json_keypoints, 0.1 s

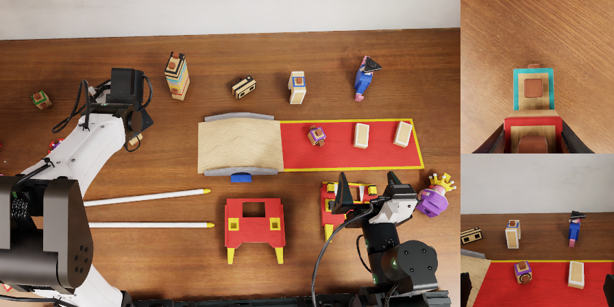R 245 -244 182, 99 0 -11, -1 -100 -1, 93. L 427 271 81, 41 30 -86, 60 -80 0, 31. Camera 66 30 793, 36 -1 -93, -3 -100 0
{"right": {"points": [125.8, -243.2, 195.8, 245.4, -187.0, 182.9, 244.7, -300.4, 181.9]}, "left": {"points": [378.8, 234.1, 184.8, 442.6, 250.2, 81.3, 412.2, 291.2, 81.4]}}

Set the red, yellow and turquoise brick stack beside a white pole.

{"right": {"points": [126.2, -242.3, 197.2, 245.0, -186.1, 184.7, 246.0, -295.7, 183.5]}, "left": {"points": [376.7, 233.9, 186.4, 430.8, 261.5, 82.4, 418.9, 277.5, 82.4]}}
